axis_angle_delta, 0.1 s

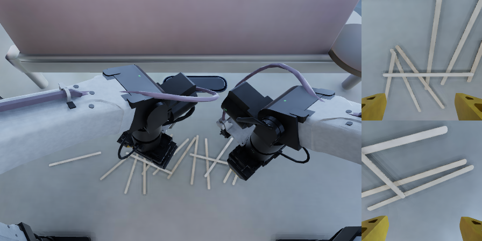R 213 -169 52, 4 -9 -99, 64 -76 10, 66. L 223 85 75, 3 12 -99, -46 -88 -12, 66. Camera 60 2 556, 45 1 -89, 1 -100 -1

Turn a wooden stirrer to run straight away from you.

right position: -0.1 0.2 -1.8; rotation: -0.12 -0.50 -0.85 0.4; gripper: 6.5
left position: 0.3 -1.9 -1.8; rotation: -1.00 0.05 0.06 1.5; gripper: 6.5
